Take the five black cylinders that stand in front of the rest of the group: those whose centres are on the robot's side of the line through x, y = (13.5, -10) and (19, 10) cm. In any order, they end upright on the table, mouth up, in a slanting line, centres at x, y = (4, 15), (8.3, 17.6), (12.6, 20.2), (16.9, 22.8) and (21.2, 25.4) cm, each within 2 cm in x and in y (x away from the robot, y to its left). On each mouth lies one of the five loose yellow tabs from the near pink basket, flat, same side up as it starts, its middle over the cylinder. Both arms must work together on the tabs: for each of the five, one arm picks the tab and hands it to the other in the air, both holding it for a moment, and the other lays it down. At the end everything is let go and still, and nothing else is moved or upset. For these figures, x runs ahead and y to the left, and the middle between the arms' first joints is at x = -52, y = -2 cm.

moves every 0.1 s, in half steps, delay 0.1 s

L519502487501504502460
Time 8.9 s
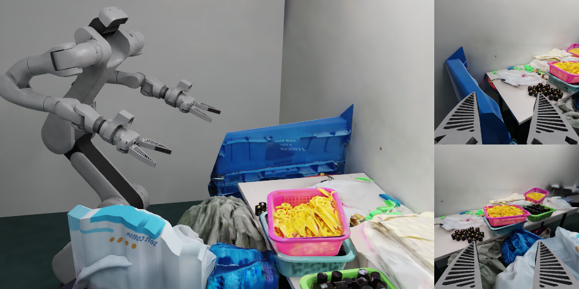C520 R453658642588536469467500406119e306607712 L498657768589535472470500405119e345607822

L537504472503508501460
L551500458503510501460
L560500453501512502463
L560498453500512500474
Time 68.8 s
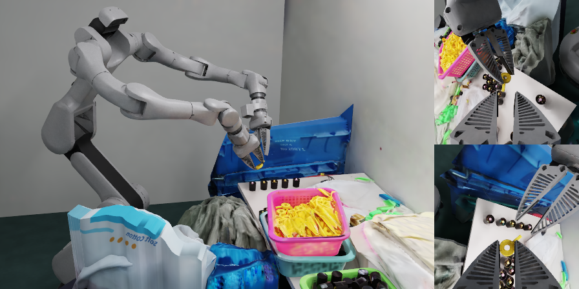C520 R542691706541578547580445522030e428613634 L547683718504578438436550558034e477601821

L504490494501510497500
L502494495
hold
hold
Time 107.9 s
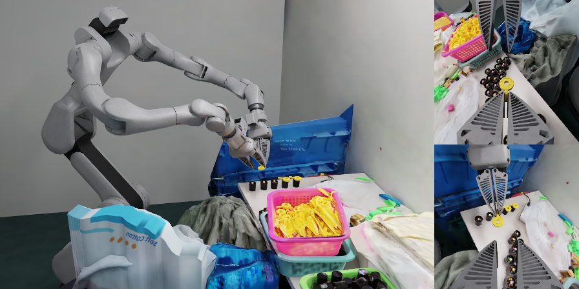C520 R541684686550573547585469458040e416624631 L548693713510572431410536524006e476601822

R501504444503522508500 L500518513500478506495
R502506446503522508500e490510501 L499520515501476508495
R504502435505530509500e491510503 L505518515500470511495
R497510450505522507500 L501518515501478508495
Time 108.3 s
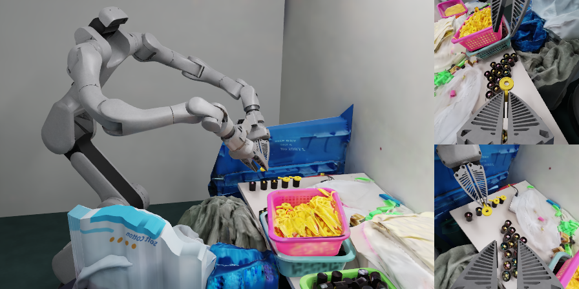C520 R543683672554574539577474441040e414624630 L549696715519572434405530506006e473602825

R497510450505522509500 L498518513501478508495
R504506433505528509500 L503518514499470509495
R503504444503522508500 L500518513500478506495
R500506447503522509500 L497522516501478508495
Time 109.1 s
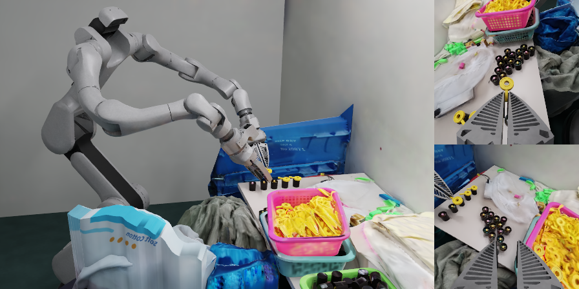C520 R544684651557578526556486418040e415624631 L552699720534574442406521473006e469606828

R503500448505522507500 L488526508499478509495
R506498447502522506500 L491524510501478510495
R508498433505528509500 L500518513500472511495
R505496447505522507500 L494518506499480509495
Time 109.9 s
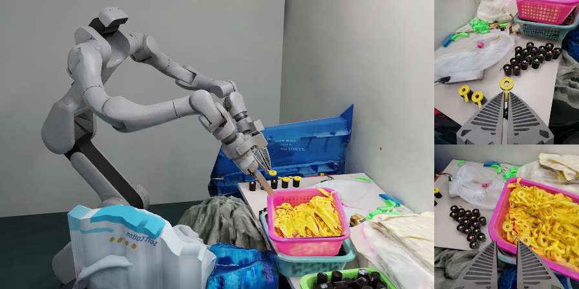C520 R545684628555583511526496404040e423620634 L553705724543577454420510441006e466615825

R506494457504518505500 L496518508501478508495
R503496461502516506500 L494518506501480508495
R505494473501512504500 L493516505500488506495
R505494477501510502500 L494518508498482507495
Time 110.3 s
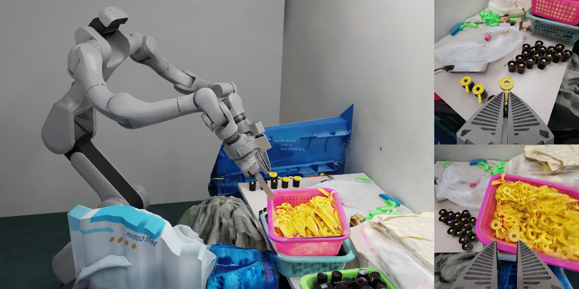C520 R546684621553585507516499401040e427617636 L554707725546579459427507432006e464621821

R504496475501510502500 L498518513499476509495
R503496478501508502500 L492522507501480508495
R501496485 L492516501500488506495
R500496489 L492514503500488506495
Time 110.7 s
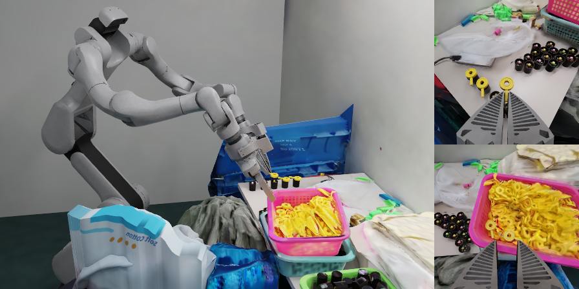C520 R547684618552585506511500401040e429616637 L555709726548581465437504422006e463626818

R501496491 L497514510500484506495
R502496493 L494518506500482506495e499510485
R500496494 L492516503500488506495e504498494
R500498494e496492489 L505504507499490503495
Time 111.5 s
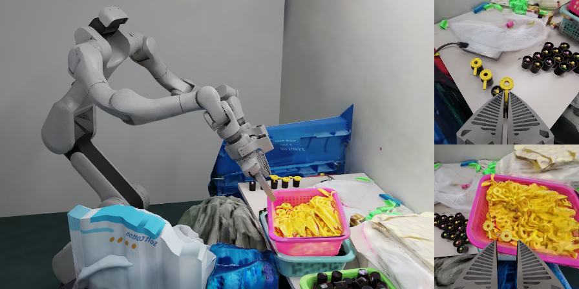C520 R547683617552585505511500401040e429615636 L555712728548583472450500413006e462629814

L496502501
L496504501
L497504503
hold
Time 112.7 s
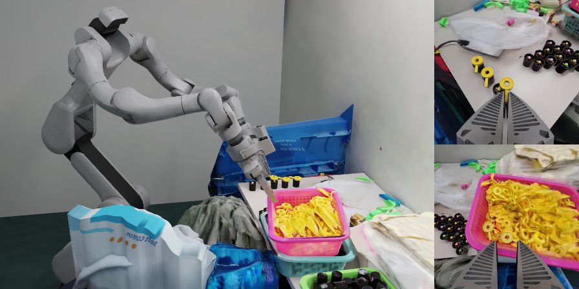C520 R549685618552585506510500401040e430614637 L554714730547584472449499414006e463628815

R506504500 L517496513
R508506499 L517496511502498499495
R511506500 L512500509
R511506500 L509500507
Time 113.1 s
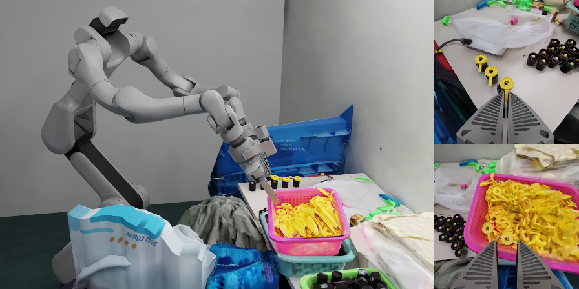C520 R550686618552585506510500401040e431613638 L556713732547584473451500413006e464626817

R511506500 L505504509
R506504500e503490497 L507502508e509484507
R506504500e503490497 L506504506e509484507
R510500492 L513500506
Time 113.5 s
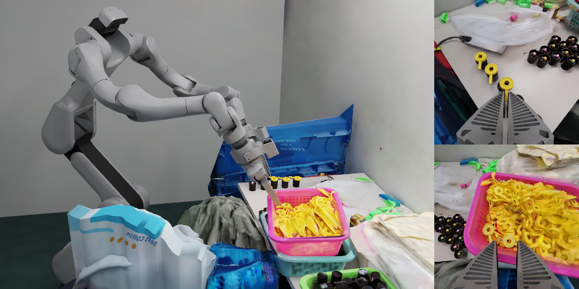C520 R552688618552585505511500401040e433612639 L556715733546584473450500413006e465624817

R512504498 L512502504
R511506502 L509504501
R511506500 L510504503
R506504500 L509502501
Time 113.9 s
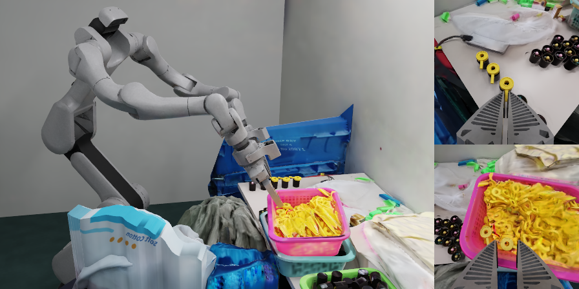C520 R554689618552585506510500401040e435611640 L556717734546584473450500413006e465624818

R507504502 L507500502
R508508499 L506498500
R509508501 L506496500
R509506501 L506496500
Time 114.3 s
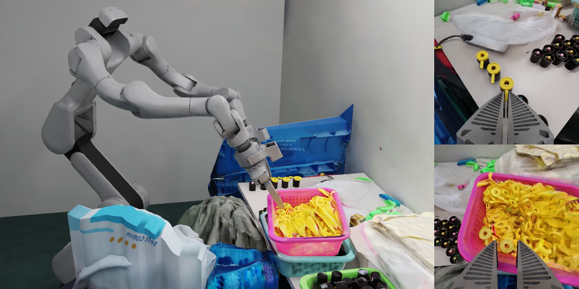C520 R555691618552585505510500401040e436610642 L556717734547584473450500413006e465624818

R509508501 L506498500
R506506500 L504498501
R504506501 L504498501
R502508499
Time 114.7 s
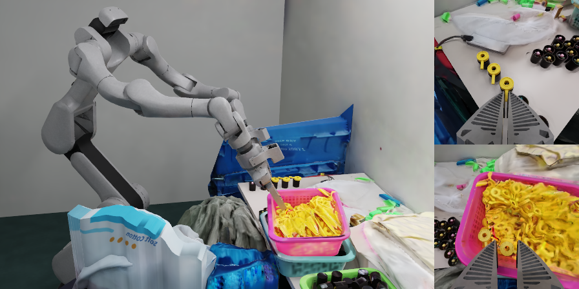C520 R556692618552585506510500401040e438609644 L557717734547584473450500413006e465623818

R502512499
R502512499
R503512501
R502508499
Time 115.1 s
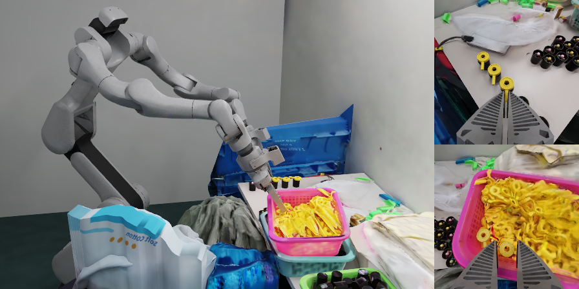C520 R557694618552585505510500401040e439609646 L557717734547584473450500413006e465623818

R502508499
R502510499
R500512500
R500512500 Le505492502
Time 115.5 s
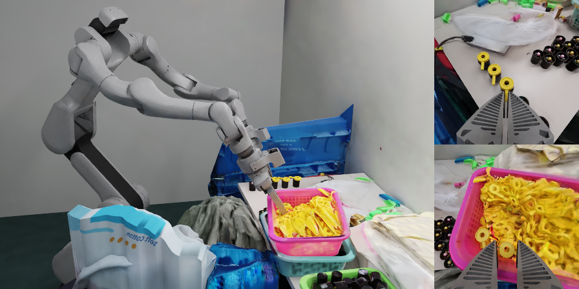C520 R557696618552585505510500401040e440609647 L557717734547584473450500413006e465623818

R498510501 Le505492502
R500504500 L503496503
hold
L496502499
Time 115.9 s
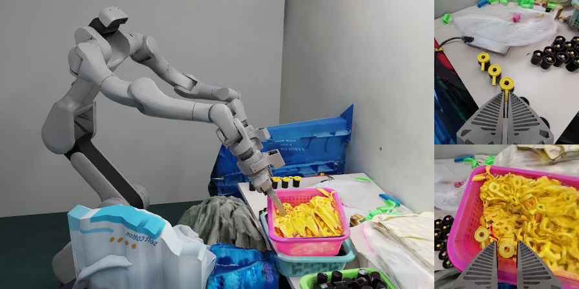C520 R557697618552585506510500401040e440609648 L558716734548584473450501413006e466623818

L496502499
hold
hold
hold
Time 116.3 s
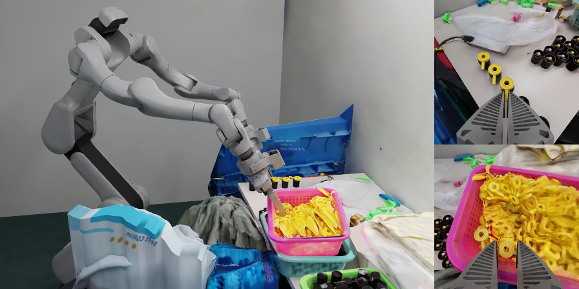C520 R557697618552585505510500401040e440608648 L557717734547584473450500413006e466622818

hold
R500502500500502500481 L499500498500500500514
R500502500500502500481 L499500498500500500510
R499502503502500499492 L499500498500500500507
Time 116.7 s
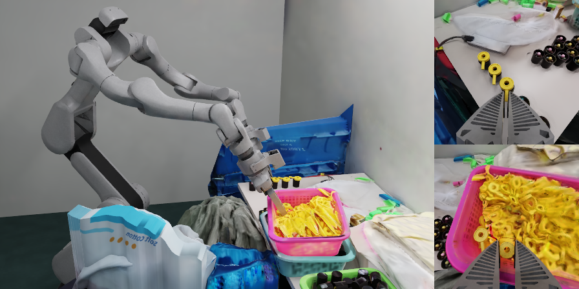C520 R557697618552585505510499401029e440608648 L557717735547584474451500413014e466622818

R497502503503500501493
R496504501501502502493
R500500500500502500493
R500478500 L496480501
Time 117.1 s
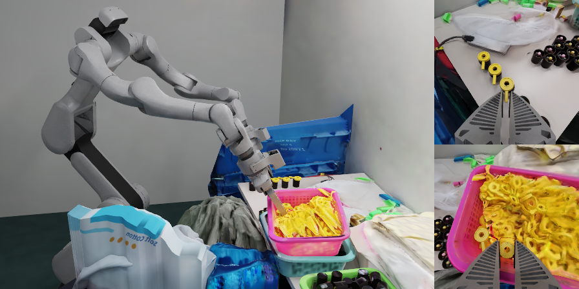C520 R557697618552585505510500401029e440608648 L557717735547584474451501413014e466622819

R498458501 L491462505
R498444518500504500490 L478444516
R495440534500506500490 L464434524
R488464555501508502504 L466444523
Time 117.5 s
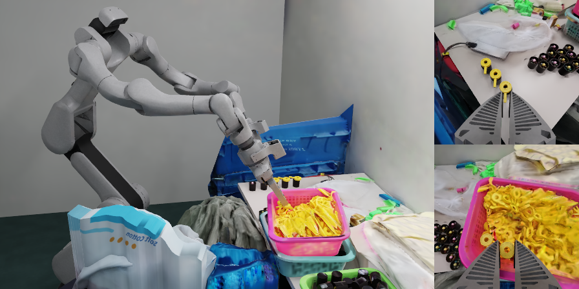C520 R558686622553585504508499400029e438610645 L554704735548583473451499413014e464621822

R488486566501510502500 L469458522
R487500577501508502490 L471464521e497470529
R487504581503508501490 L478476516e503464527
R486506586503508503504 L498476518
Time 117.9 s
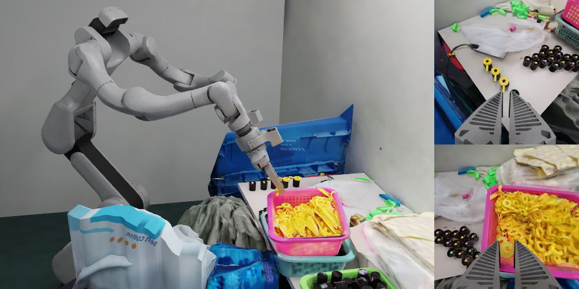C520 R556681633554584498499499400029e437615648 L548697738546584473450500413014e463618827

R486508590503508503500 L500476513
R493500551500506500490 L498486507
R493502545498508501490 L498496507e508474510
R492506567501510502504 L498502505e510470511
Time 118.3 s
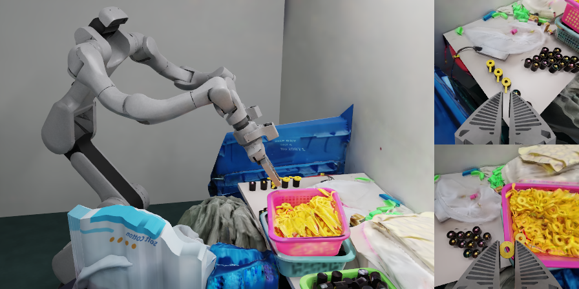C520 R554682645552585495493499400029e437619655 L546695739546584473450500413014e463615829

R493506581503510501500 L511492507
R494508560503504501490 L507494502
R493524558503504501490
R493534558500508500490
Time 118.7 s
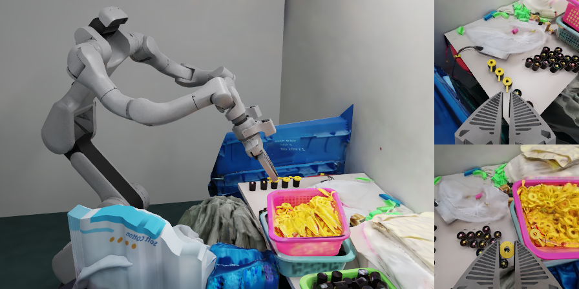C520 R553683656552585492487499401029e436623663 L548693740548584474451500413014e464611830

R493540575502508499504e484530538 Le506482504
R494526549e488518513 Le508480506
R496530536502506499490 L510490503
R496542542500508500490
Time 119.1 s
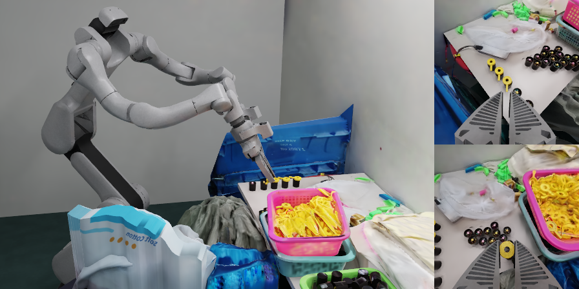C520 R553689666552585490482500402029e434627670 L548694740547584474451501413014e464610831

R493554558501508502490
R495536538501506502504
R495534538500506500500
R495544544498508501490
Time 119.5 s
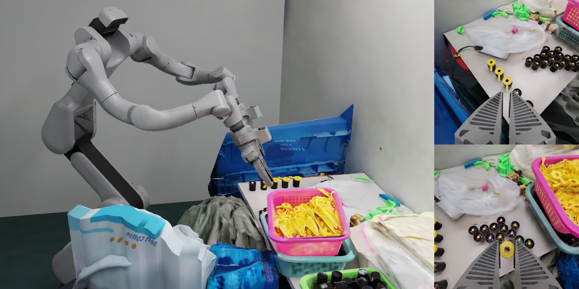C520 R552697675551585488477500403029e432630676 L548694740547584474451501413014e465609831

R491554557500508500490
R495534538 Le505486502
R493534539501506502504e492504543 Le505486502
R495544546500508500500e494498553 L505494502
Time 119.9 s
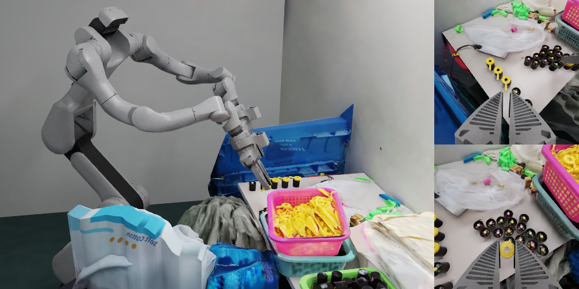C520 R551705682551585484472499404029e430632683 L548694740547584474451501413014e465608831

R492552567503508501490
R492534543 L498504501
R496530531500504500504 L498504501
R498536524
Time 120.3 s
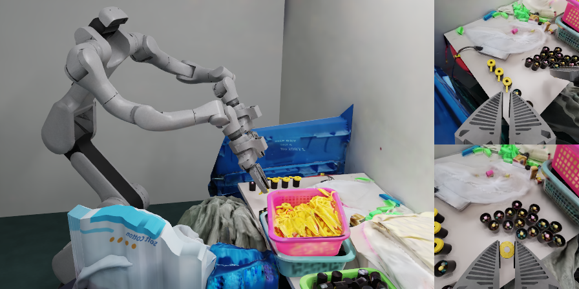C520 R551713691550585483468500405029e429631690 L548694740547584474450501413014e465608831

R494536525500502500490
R496528518500504500490
R497524516 Le505486502
R500514511500502500504 Le505486502
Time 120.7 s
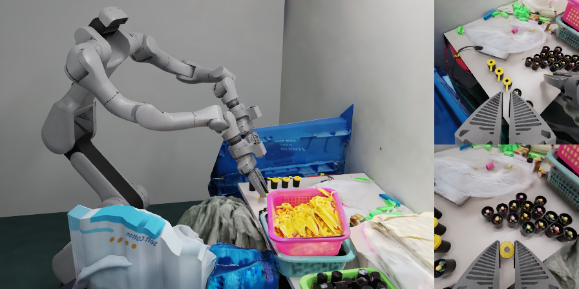C520 R549720696549585482466500406029e429630693 L547695740547584474450500413014e465607831

R501510504 L507492502
R503508501500500500490
R504506501 L496504499
R506504500499500498504 L496504499
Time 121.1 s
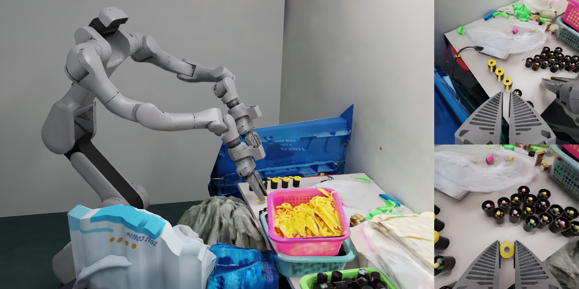C520 R549723697548586483466500406029e429630694 L548693740548584474451501413014e466606831

R506506500 L497502499
R504508499497500499490
R504504499
R506496498
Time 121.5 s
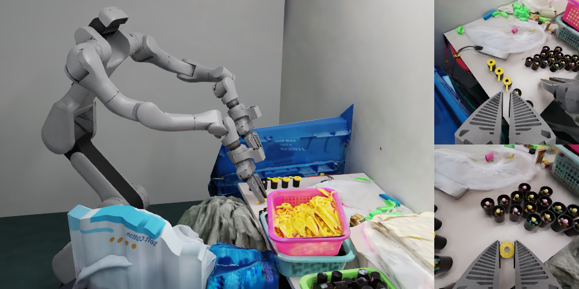C520 R549726697549586482465500406029e429630695 L548694740547584474451501413014e466606831

R506494498499500498504 Le504490501
R506494498 Le504490501
R504496499500500500490 L507494502
hold
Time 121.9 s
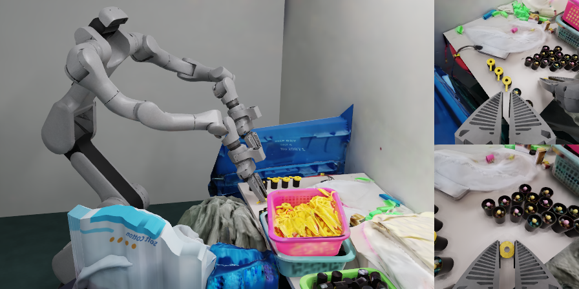C520 R549725697549585482465500406029e429629695 L548693740547584474451501413014e466605832

R502496499500500500504
hold
R500500500500500500490
hold
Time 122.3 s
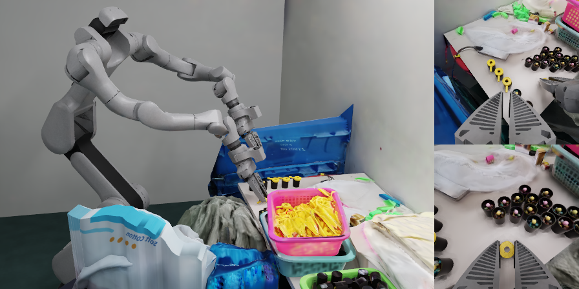C520 R550725697549585482466500406029e430629695 L548693739547584473450501413014e466605832

R500500500500500500504
hold
R500500500500500500514
R500500500500500500507
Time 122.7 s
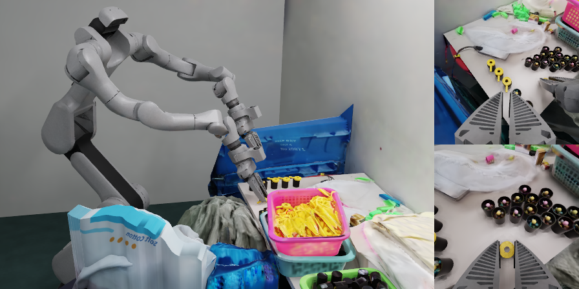C520 R550725697549585482466500406032e430629695 L548693740547584474450501413014e466605832

hold
hold
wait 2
R498496501
R496492501
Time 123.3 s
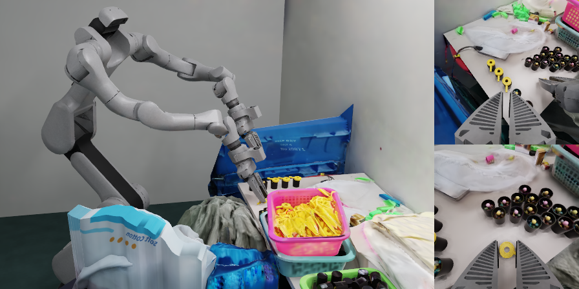C520 R550724697550585482466500406036e429629695 L548693739547584474450501413014e466605832

R492492503500498500500
R488496502
R488498502
R489498504
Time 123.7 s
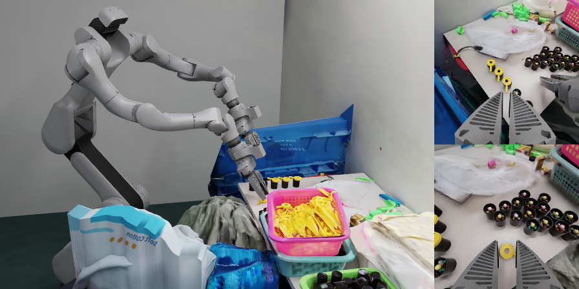C520 R550721697550584482467500406036e428631694 L548693739547584474450501413014e466605832

R489496504503498501500
R489500506
R490504501503492501500
R490504501502484499500
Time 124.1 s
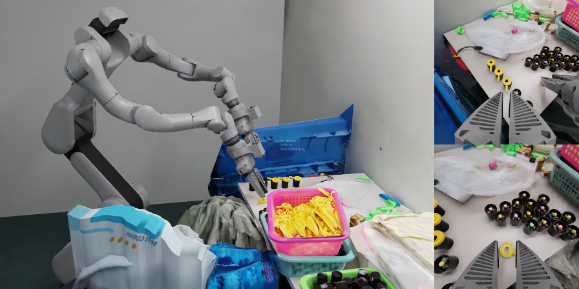C520 R549719697551584484469501405036e426634691 L548693739547584474450501413014e466605832

R488506496501472497500
R486510497501466496500
R487512488501464496500
R486512486501462496500
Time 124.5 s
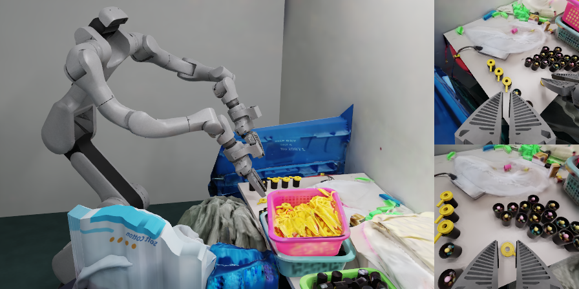C520 R548720698557582498492503400036e422638680 L548693739547584474450501413014e466605832

R488508479500464494500
R495500474499464492500
R497500473499464492500
R501498472499464492500
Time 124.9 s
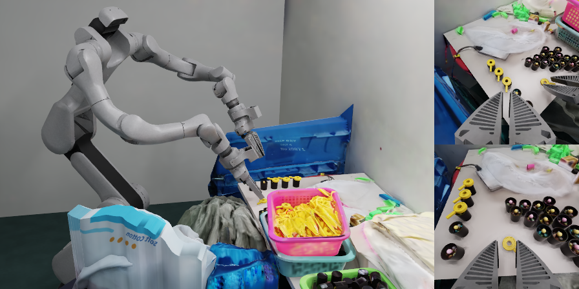C520 R545721698558580516521504402036e419640664 L548693739547584473450501413014e466605832

R502496476499464492500
R504492475499466492500
R504494475499466492500
R505494477499464492500
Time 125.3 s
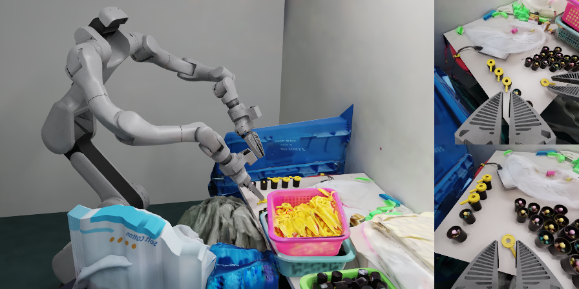C520 R543722696555577532547504412036e418636652 L548693739547584473450501413014e466605832

R505494479501466491500
R508492480501466491500
R505496485499472492500
R509498488500480494500
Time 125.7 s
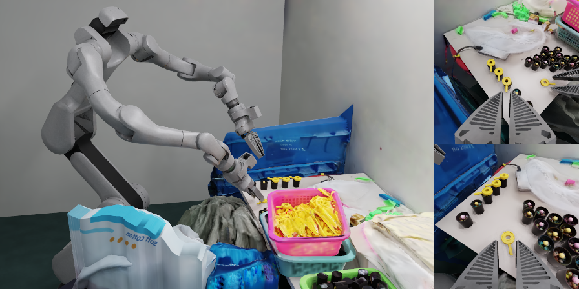C520 R543722693550574545567501425036e420632647 L548693739547584473450501413014e466605832

R503504497501490496500
R504506501
R501512502e504506516
R498516501
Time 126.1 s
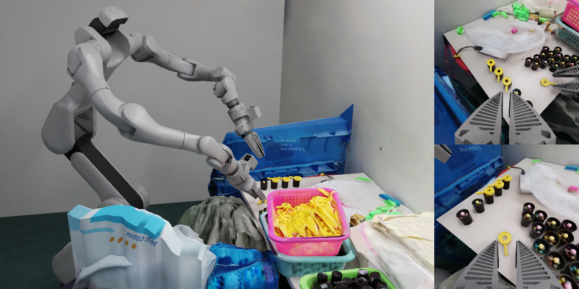C520 R544723692549573547570499429036e422632649 L548693739547584473450501413014e466605832

R493518505503498501500
R495516504
R497512503
R497506503
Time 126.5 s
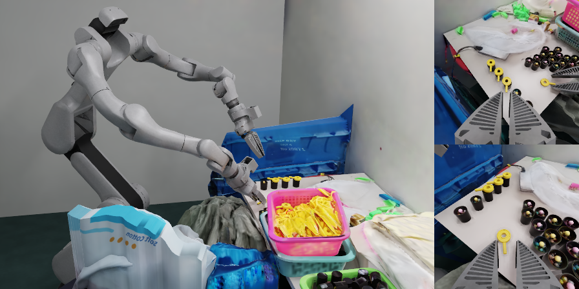C520 R544725692549573548570500429036e423632651 L548693739547584473450501413014e466605832

R495504504
R495504504
R494506502
R496506501
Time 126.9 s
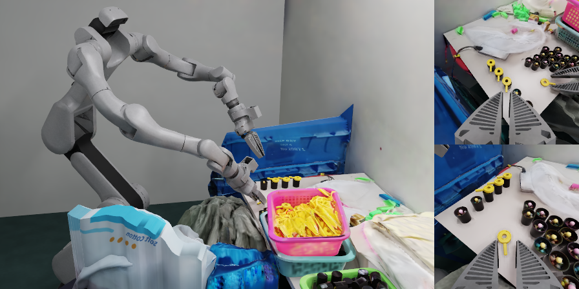C520 R544725693549573548570500429036e423632651 L548693739547584473450501413014e466605832

R496504501
R496502501
hold
hold
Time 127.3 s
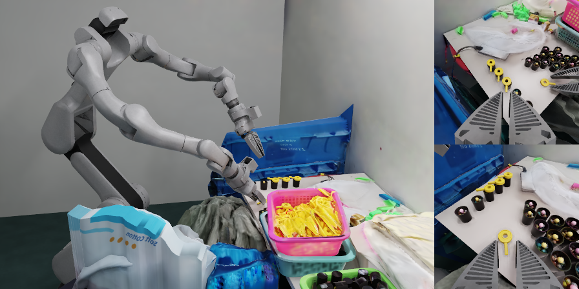C520 R544725693549573549571500429036e423632651 L548693739547584473450501413014e466605832

hold
hold
R500502500500500500464 L500500500500500500524
R500500500500500500464 L500500500500500500524
R500500500500500500486 L500500500500500500513
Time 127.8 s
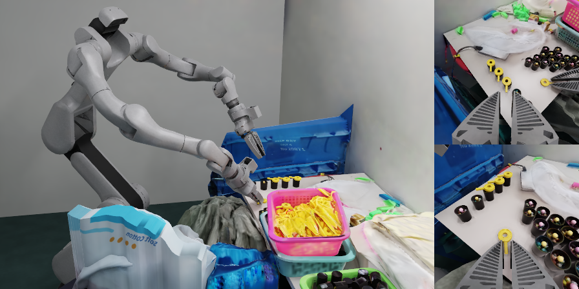C520 R544725692549573548570500429006e423632651 L548693739547584473450501413035e466605832

R501500502500500500495
R500500500500500500495
R500500500500500500495
hold
L498498494499508498500
L495496487500514494500
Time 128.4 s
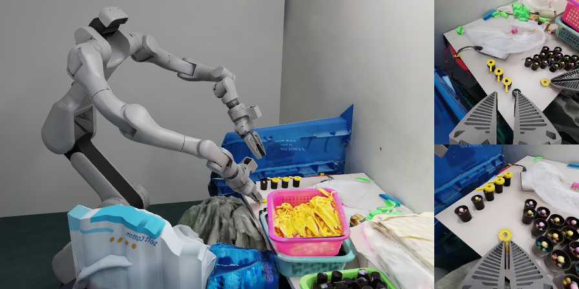C520 R544725693549573548571500429006e422632650 L548693738547584472449500414037e466604832

R500480500 L494496483500522487500
R500458500498498501495 L487498475500530487500
R502444499496492495495 L484498474499532485500
R508432499495486491495 L488492472498532484500
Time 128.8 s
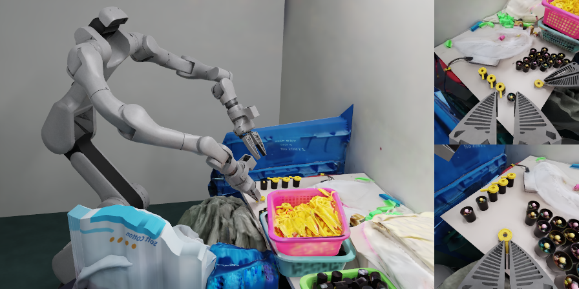C520 R542720694547573549573499432006e422631647 L547691733549578462434505425037e464601835

R507440502492478490495 L485494471499534485500
R507448502489472487495 L488494472499534485500
R510448505488470485495 L490492472498532484500
R511446507488470485495 L489490470498532484500e488500508
